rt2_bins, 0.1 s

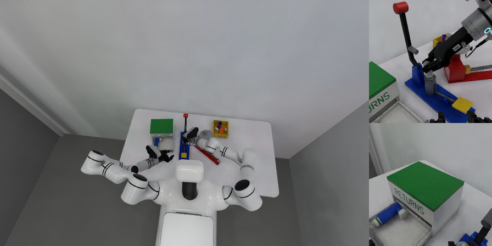R 456 54 120, 52 52 -68, 72 -70 2, 21. L 302 141 150, 56 -56 -61, -71 -71 0, 39. Camera -170 18 1379, 51 3 -86, 6 -100 0

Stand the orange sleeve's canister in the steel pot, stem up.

0 126 127 125 133 123 128 218 128 128 128 128 128 128 96
